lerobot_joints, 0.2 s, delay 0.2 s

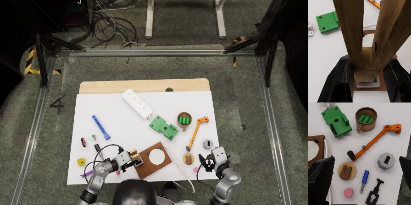R joints 7 -27 -41 -29 0 55 68, 225 -284 210, 72 31 -63, 36 -93 -5, 80. L joints 0 38 -12 -31 -8 34 -42, 222 52 159, 38 -76 -53, -89 -45 0, 32. Camera 65 -42 1196, 38 0 -92, -3 -100 -1
{"right_j1.pos": 6.5, "right_j2.pos": -27.4, "right_j3.pos": -40.5, "right_j4.pos": -29.5, "right_j5.pos": 0.1, "right_j6.pos": 55.3, "right_j7.pos": 67.8, "right_grip.pos": 100, "left_j1.pos": 0.4, "left_j2.pos": 38.4, "left_j3.pos": -11.9, "left_j4.pos": -31.3, "left_j5.pos": -8.3, "left_j6.pos": 33.7, "left_j7.pos": -42.2, "left_grip.pos": 40}

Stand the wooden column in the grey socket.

{"right_j1.pos": 6.5, "right_j2.pos": -27.4, "right_j3.pos": -40.5, "right_j4.pos": -29.5, "right_j5.pos": 0.1, "right_j6.pos": 55.3, "right_j7.pos": 67.8, "right_grip.pos": 100, "left_j1.pos": 3.5, "left_j2.pos": 37.3, "left_j3.pos": -11.8, "left_j4.pos": -33.0, "left_j5.pos": -8.4, "left_j6.pos": 32.6, "left_j7.pos": -40.7, "left_grip.pos": 0}
